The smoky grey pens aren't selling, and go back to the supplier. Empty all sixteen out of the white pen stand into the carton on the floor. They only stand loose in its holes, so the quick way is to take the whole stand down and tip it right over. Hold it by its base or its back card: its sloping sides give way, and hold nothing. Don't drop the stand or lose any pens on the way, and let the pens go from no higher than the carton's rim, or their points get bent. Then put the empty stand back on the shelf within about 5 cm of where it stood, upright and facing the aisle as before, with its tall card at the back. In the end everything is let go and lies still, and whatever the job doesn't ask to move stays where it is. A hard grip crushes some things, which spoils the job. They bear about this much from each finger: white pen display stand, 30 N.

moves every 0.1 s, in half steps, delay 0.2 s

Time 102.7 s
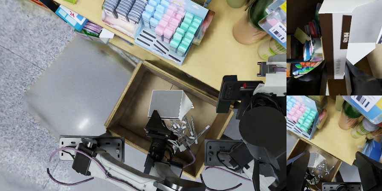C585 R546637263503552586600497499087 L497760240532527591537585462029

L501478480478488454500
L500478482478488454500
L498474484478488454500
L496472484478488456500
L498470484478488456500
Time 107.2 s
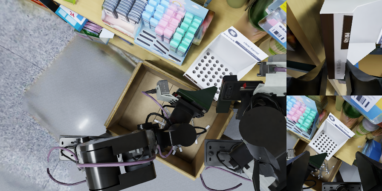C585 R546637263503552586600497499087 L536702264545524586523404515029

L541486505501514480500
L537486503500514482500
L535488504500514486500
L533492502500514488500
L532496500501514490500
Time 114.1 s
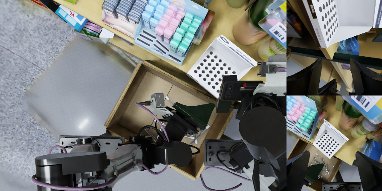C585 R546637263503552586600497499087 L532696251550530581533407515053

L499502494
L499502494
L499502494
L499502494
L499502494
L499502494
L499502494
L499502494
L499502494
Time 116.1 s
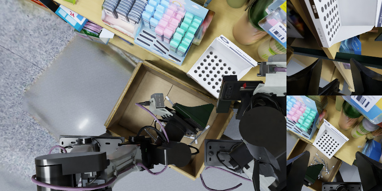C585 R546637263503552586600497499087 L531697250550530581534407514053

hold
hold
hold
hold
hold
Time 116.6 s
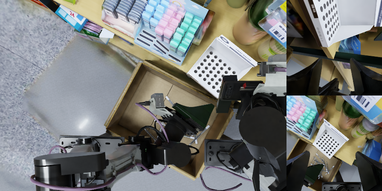C585 R546637263503552586600497499087 L531696250550530581534407514053

done
